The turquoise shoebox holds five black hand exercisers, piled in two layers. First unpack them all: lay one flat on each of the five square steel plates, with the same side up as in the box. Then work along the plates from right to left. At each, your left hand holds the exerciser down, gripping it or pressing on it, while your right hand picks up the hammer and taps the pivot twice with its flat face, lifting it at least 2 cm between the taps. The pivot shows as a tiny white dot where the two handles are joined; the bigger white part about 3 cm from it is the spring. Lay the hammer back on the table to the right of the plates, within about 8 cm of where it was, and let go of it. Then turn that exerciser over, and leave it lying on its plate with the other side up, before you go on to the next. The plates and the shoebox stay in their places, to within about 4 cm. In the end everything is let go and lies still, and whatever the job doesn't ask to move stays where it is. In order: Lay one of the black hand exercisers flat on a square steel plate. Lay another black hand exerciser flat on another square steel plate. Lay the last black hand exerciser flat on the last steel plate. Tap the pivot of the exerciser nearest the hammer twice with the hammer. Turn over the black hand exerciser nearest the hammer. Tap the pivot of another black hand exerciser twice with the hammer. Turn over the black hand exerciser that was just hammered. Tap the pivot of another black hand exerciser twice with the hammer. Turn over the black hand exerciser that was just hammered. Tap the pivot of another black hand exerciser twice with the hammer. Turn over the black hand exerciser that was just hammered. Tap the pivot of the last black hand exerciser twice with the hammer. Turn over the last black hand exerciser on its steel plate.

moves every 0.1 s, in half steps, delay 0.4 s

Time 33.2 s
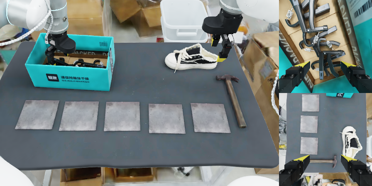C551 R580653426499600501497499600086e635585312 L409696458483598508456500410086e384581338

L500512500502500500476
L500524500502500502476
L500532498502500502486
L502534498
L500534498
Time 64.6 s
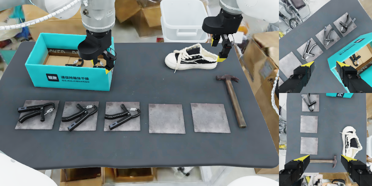C551 R580653426499600501497499600086e635585312 L468660411495600505421493560061e388547321

L418546617500466490500e466592541
L398572632500458490500e470614551
L385596634498454491500e479628555
L382618619493452494500e493632558
L390630602490454498500e507628557
L405630581490460500500e519614552
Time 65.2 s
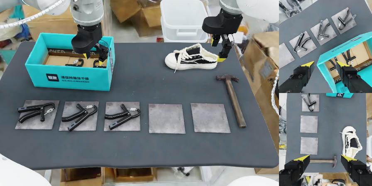C551 R580653426499600501497499600086e635585312 L457665428499600506412496547061e384559326

L425616559492466500500e525596543
L444592538492474500500e523570532
L466558521494484501500e518542521
L485526511498492502500e510518510
L497508503
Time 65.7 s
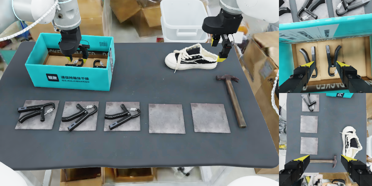C551 R580653426499600501497499600086e635585312 L432692452501600502401501513061e382587337

hold
hold
hold
L502514498
L502526498
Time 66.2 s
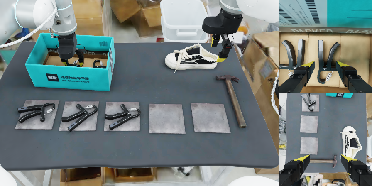C551 R580653426499600501497499600086e635585312 L426701456501600499400501503061e385596341

L502528498502500500500
L500528498
L500530498
L497526497
L498518498
L498512500
L500506500500500500460
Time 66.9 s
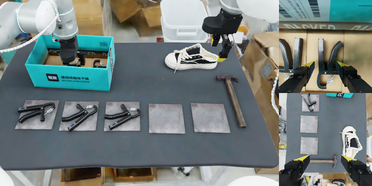C551 R580653426499600501497499600086e635585312 L427706457501600500400501503061e385599341

L500502502500500500460
L500500502500500500460
L500500500500500500460
L502500500500500498460
L502500500500500498460
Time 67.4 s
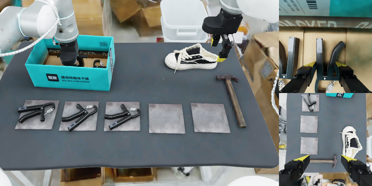C551 R580653426499600501497499600086e635585312 L427710456501600499400501502048e385601342

L500480500
L500458500
L502422500
L505398503
L509384506
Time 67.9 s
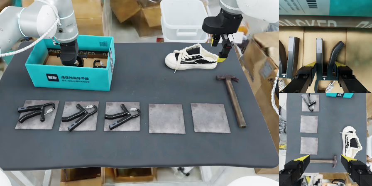C551 R580653426499600501497499600086e635585312 L427710456501600499400501502046e385601342

L509382506
L512384503
L512384501
L524386495
L533388489
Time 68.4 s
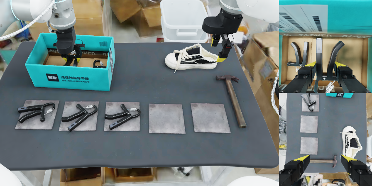C551 R580653426499600501497499600086e635585312 L427691455501600498400501502046e384591340

L546394480
L551400475
L535436483
L515470495
L500494498
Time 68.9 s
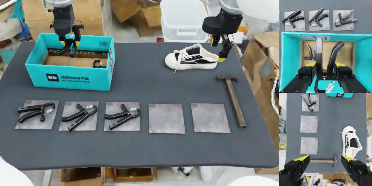C551 R580653426499600501497499600086e635585312 L431666453501600498400501502046e384579338

L496498499
hold
hold
hold
L534502502502508502490e512492509
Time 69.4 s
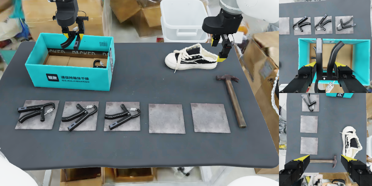C551 R580653426499600501497499600086e635585312 L437656450502600499400502502046e385574336

L624514498508530508490e541480528
L746544472514560511490e581468551
L708546462506550508490e564480543
L751586406500562508490e584486554
L792626354503578507490e609484560
L731608362497562505490e587494549
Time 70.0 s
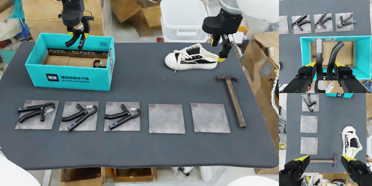C551 R580653426499600501497499600086e635585312 L448656452498600505401498512046e389572338

L722642292487566503490e595508551
L696648270486566499490e598510545
L637618306485548503490e576514536
L600604307484540500490e563520529
L566564374491528496490e542512516
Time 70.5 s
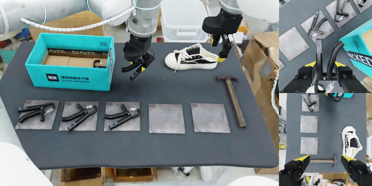C551 R580653426499600501497499600086e635585312 L506677428497600509421492560046e410567350

L535546410492518500490e528510513
L513518462496506501490
L504500499
hold
hold
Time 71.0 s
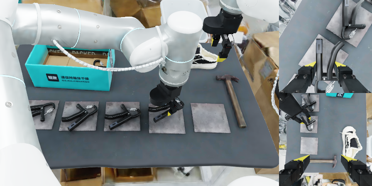C551 R580653426499600501497499600086e635585312 L533700389500600501446499584046e424569357

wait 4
L502512500
L502524502
L500528502
L496530501
L498532502
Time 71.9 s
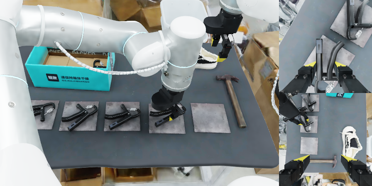C551 R580653426499600501497499600086e635585312 L534702387500600500447500585046e426570357

L498526500
L496520499
L498514500
L498508502500500502517
L498506502500500502517
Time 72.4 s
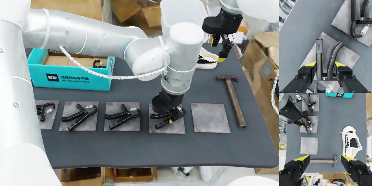C551 R580653426499600501497499600086e635585312 L535707387500600500446500584046e428572359

L500502502500500500514
hold
hold
hold
hold
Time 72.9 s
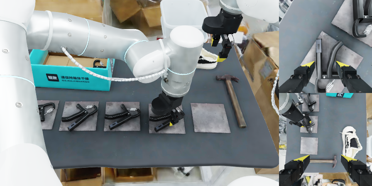C551 R580653426499600501497499600086e635585312 L535710387499600499446500584060e429573359

L498478502
L495454503
L476428525500490498500
L455414545499480496500
L430414562501474496500
L419420568501472496500
L413426564500472498500
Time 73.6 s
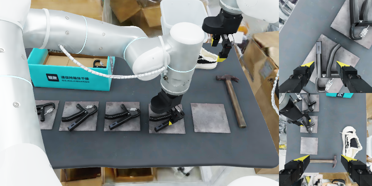C551 R580653426499600501497499600086e635585312 L533705387499600499446500584061e426571358

L413428566498472498500
L416426569498472498500
L416426571500472498500
L416426569500472498500
L417424567501472496500
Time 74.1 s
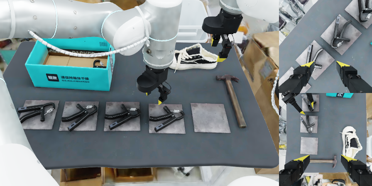C551 R580653426499600501497499600086e635585312 L520689398502600497432503573061e414563350

L416424569501472496500
L416424569500472498500
L418424569500470498500
L421422568501472496500
L419422568501472496500
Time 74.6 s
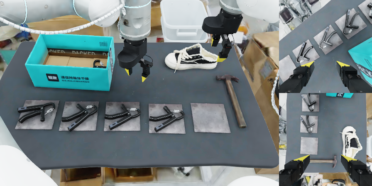C551 R580653426499600501497499600086e635585312 L500670413505600496416507554061e403556341

L416422569500472498500
L418422569500472498500
L420422570501472496500
L419422568501470496500
L416422569500470498500
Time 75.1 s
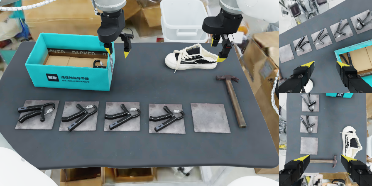C551 R580653426499600501497499600086e635585312 L482653427509599495406510534061e398552335

L446448547500482498500
L478476524502492498500
L497498503
hold
hold
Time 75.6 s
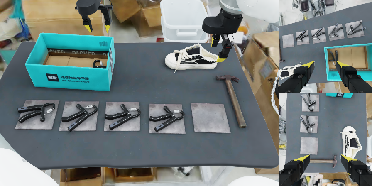C551 R580653426499600501497499600086e635585312 L464637441512599496401512512061e398549332

hold
R536490494e504478482
R613460481498500500500e509430443
R681424472e509390408
R673416480504510499500e503402415
R598448492504510499500e501452451
R530488495
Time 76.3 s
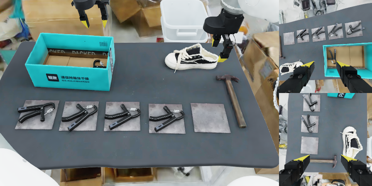C551 R580652426499600501495499600086e635584311 L462635442512599497401513510061e398549332

R498506498
R498504498
hold
L492518506e497510505
L474566523498498498500e488536518
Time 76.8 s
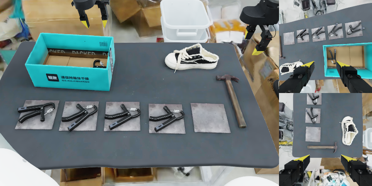C551 R607640422499600501498499600086e636568297 L462635442512599497401513510061e398549332

L452636538497494497500e480572534
L439700543494492499500e479602548
L447736533494496501500e487618555
L466742521495502505500e502620554
L488720509494506507500e515608551
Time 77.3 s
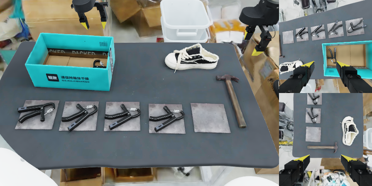C551 R607640421499600501497499600086e636568297 L460642446514599498401514509061e396554334

L503672503497506505500e521584542
L504610501499506506500e518550527
L498552498e511520513
L496514501
L497500503
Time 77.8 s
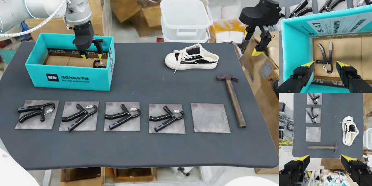C551 R607640421499600501497499600086e636568297 L452687454515599498401515508061e393578344

hold
hold
hold
hold
hold
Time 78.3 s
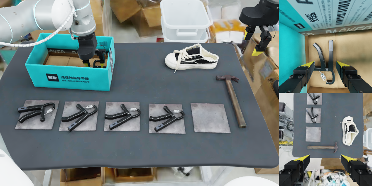C551 R607640421499600501497499600086e636568297 L452701455512599497401513511061e396584348

hold
L500512500502498500500
L500524500503498503500
L499530494
L504532493
L503532497
L498526498
L498518498
L498514500
L500508500500500500460
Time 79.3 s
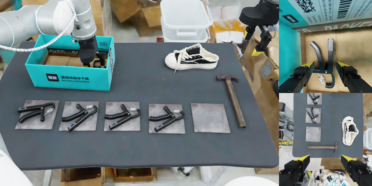C551 R607640421499600501497499600086e636568297 L452706455511599499401511510061e396586348

L500504500500500500460
L500502500500500500460
L500500500500500500460
L500500500500500500460
L500500500500500500460
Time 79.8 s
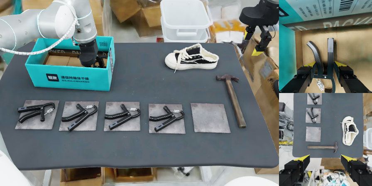C551 R607640421499600501497499600086e636568297 L452709455511599498401511510048e396587349

L500480500
L500458500
L498420502
L495394503
L496380507
